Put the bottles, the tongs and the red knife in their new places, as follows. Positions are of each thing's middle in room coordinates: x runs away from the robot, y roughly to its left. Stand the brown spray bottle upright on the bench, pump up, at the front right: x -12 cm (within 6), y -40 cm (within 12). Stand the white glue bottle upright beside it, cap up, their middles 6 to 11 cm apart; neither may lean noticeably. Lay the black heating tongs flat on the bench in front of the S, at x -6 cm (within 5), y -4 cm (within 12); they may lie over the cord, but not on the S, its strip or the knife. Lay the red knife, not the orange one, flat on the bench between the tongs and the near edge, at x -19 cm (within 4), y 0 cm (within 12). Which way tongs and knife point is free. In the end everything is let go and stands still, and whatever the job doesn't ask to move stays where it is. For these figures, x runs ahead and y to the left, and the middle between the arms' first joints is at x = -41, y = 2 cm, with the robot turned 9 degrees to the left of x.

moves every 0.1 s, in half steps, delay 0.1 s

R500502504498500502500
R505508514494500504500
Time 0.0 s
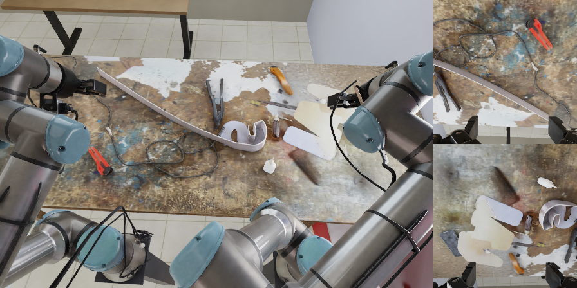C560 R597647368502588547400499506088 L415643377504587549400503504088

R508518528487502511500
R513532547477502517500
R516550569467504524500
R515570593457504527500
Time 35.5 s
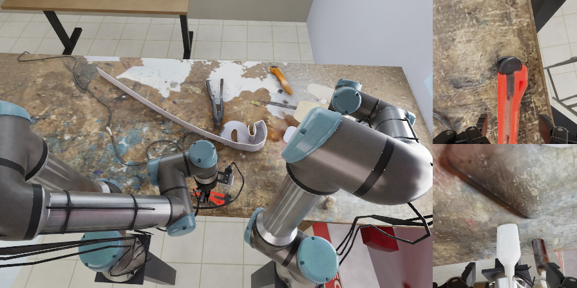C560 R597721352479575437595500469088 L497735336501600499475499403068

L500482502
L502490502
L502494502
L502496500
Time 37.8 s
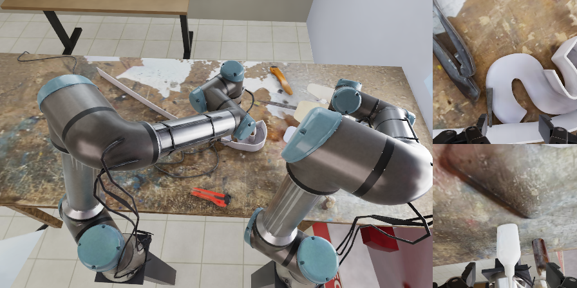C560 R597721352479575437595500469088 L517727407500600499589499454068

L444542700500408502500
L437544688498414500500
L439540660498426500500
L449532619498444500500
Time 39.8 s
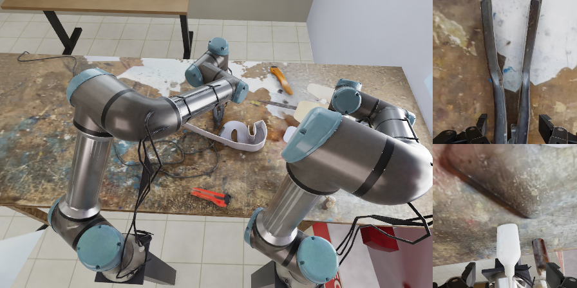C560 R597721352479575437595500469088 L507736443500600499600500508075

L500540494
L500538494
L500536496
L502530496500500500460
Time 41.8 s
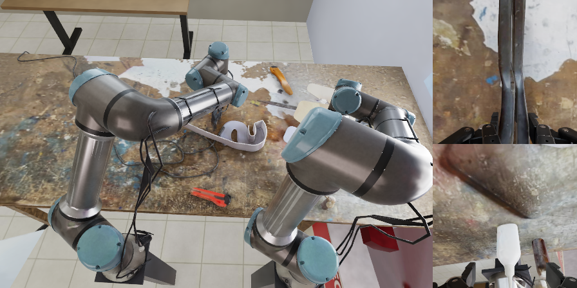C560 R597721352479575437595500469088 L506739442499600498600501497040

L504458500500542498490
L504456500500544498490
L504462500500536498490
L502458500502540500490
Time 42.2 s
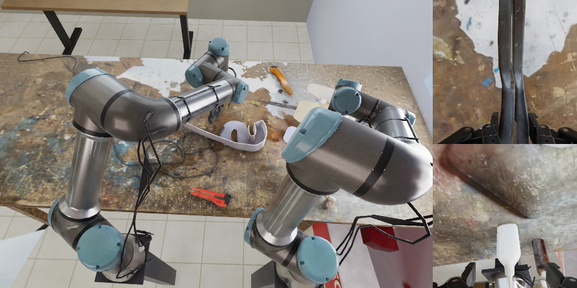C560 R597721352479575437595500469088 L506735442499600498598500480040

L502454500502544500490
L502462500502538500490
L502458500502542500490
L504456500500546500490
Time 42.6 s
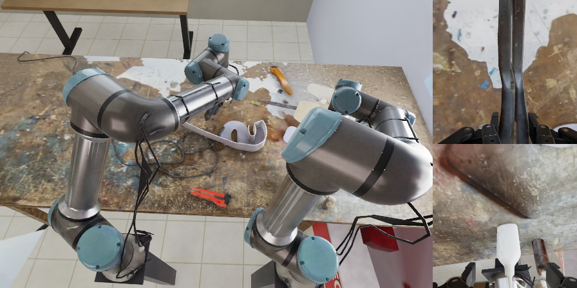C560 R597721352479575437595500469088 L506731442499600499593500464040

L504462500500538500490
L504470500500528500490
L502478500502516500490
L502486500502508498490
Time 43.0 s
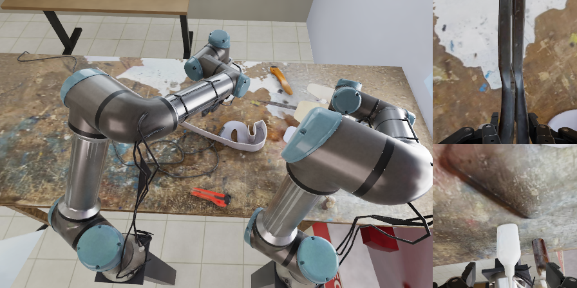C560 R597721352479575437595500469088 L506727442499600498587500450040

L502490500
L502492500
L502494498
L502494498
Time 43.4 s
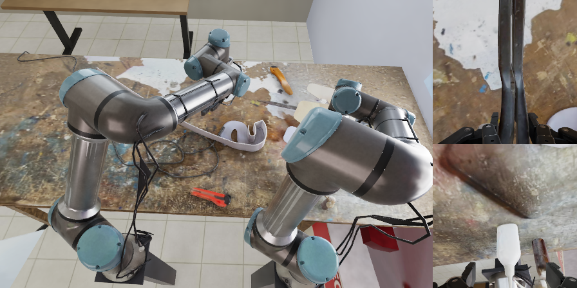C560 R597721352479575437595500469088 L506726442499600499585500448040

L502496500
L502496500
hold
hold
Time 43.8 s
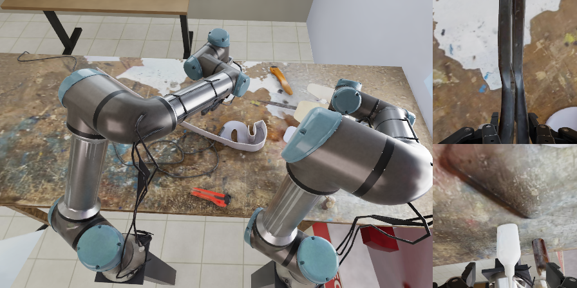C560 R597721352479575437595500469088 L507725442500600499585500448040

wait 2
L513498481500506502490
L544494429500520502490
L582488353500540502490
L611486267500562500490
L594488294500554500490
L593490238500568500490
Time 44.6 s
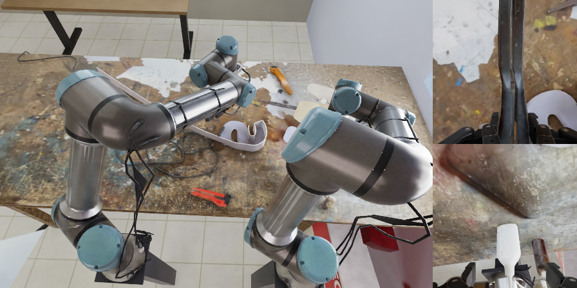C560 R597721352479575437595500469088 L515724427499600499577500437040

L562494300500552500490
L553500250500566500490
L535506215500576500490
L522508266500562500490
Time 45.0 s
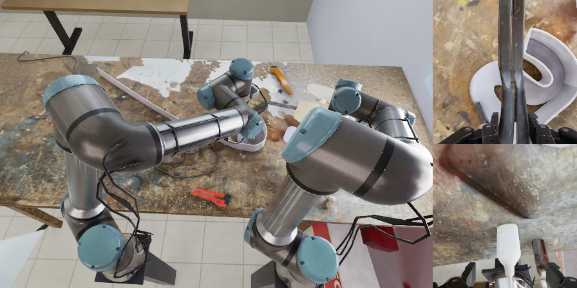C560 R597721352479575437595500469088 L525723399499600499559500419040

L504514255500566500490
L487518278500562500490
L479518317500552500490
L480514371500538500490
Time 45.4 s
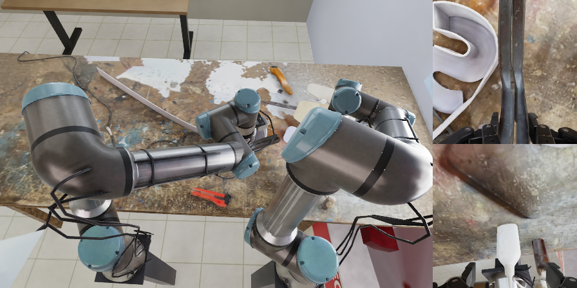C560 R597721352479575437595500469088 L526724370499600500535500406040

L485510421500524500490
L492506458500512500490
L495504480500506500490
L498502492
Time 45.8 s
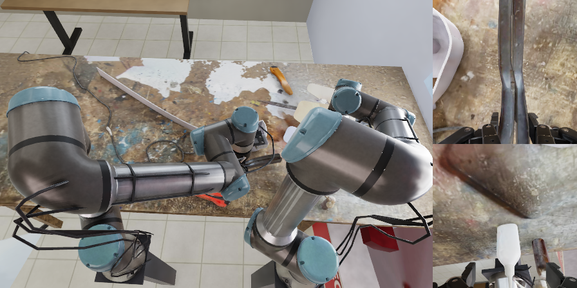C560 R597721352479575437595500469088 L524725357499600500523500403040

L500502496
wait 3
L500514500
L500526500
L498538500
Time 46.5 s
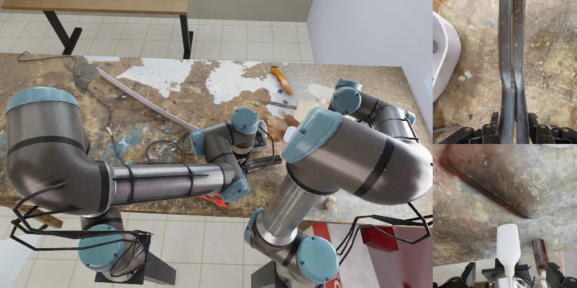C560 R597721352479575437595500469088 L524726357499600500522500402040

L498546500
L498550500
L498540500
L498542500
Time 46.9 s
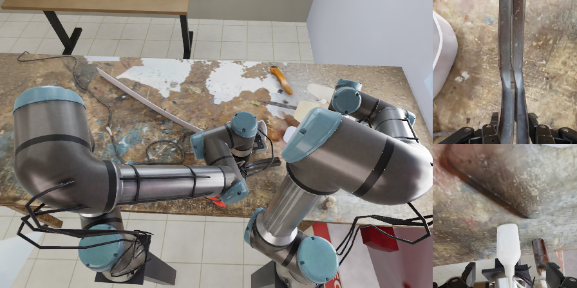C560 R597721352479575437595500469088 L524730357499600500522500402040

L498542500
L498546500
L498550500
L500552500
